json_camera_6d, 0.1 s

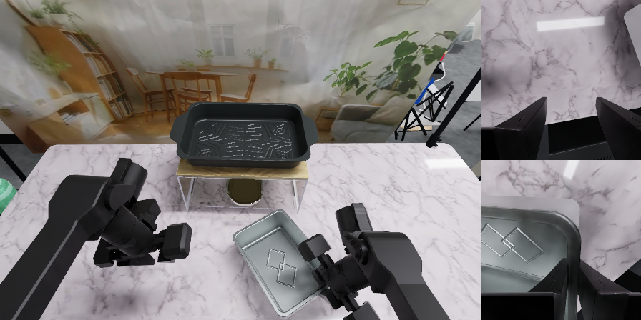R 174 285 568, -21 61 76, 46 75 -48, 4. L -165 209 542, 27 65 71, 96 -18 -20, 43. Camera 721, -1 -68 -73
{"right": {"position": [0.174, 0.285, 0.568], "rotation": [0.862, -0.249, 0.441, 0.460, 0.750, -0.476], "gripper": 0.004}, "left": {"position": [-0.165, 0.209, 0.542], "rotation": [0.003, -0.736, 0.677, 0.964, -0.179, -0.198], "gripper": 0.043}}

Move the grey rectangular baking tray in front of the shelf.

{"right": {"position": [0.161, 0.279, 0.575], "rotation": [0.720, -0.381, 0.580, 0.655, 0.648, -0.388], "gripper": 0.000}, "left": {"position": [-0.165, 0.209, 0.542], "rotation": [0.003, -0.736, 0.677, 0.964, -0.179, -0.198], "gripper": 0.045}}
